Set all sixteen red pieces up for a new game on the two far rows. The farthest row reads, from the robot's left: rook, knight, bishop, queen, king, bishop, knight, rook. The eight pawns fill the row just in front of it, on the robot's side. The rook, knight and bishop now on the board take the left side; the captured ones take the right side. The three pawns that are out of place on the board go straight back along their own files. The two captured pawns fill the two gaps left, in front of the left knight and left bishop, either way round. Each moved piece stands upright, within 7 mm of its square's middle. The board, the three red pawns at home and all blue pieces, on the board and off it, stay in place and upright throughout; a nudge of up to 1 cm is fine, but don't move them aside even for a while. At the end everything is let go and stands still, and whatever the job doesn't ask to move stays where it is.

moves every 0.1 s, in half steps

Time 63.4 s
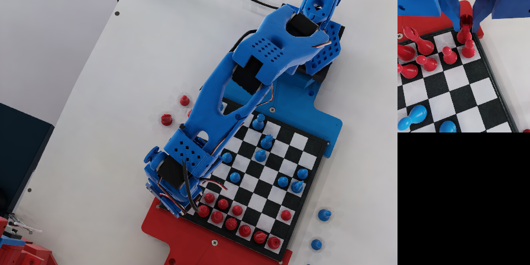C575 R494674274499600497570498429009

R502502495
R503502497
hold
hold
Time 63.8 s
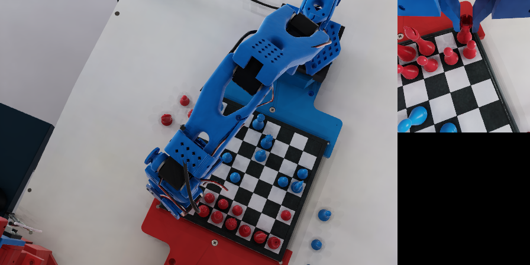C575 R494674273498600496571498429009

hold
R500500500498500501514
R500500500498500501507
R501500502500500500505
hold
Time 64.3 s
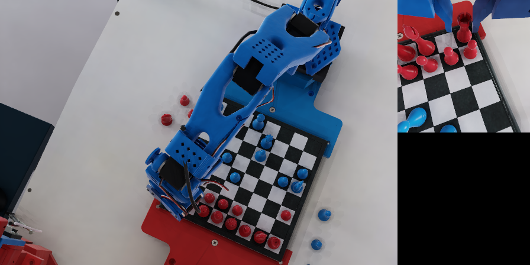C575 R494674273498600496571498429016

hold
hold
R499484498498502501500
R497468497
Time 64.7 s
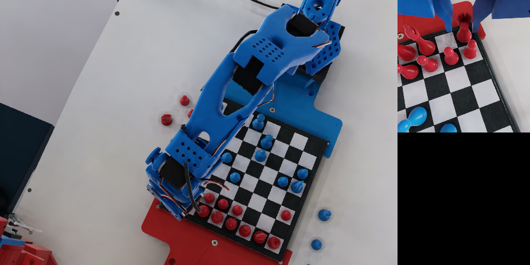C575 R494673273498600495571498429016

R490460511496512502500
R485460526496520502500
R483474547498530501494
R481492561498540501494
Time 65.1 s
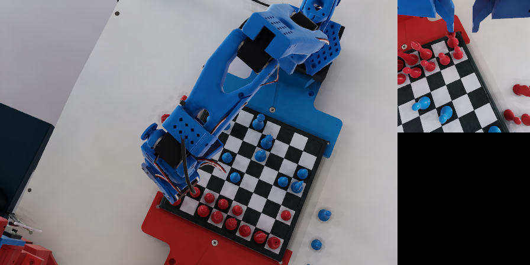C575 R492667277497600495564498423014

R483506575499546498495
R484512583501550497500
R488516577500546496500
R491516568502540495500
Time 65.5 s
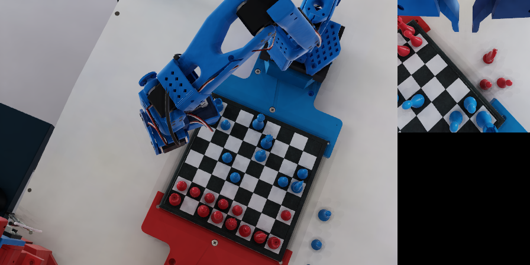C575 R489670294498600496534497406010

R490510552501532497500
R487506541500528500500
R493510525499518498500
R500516515501510497500
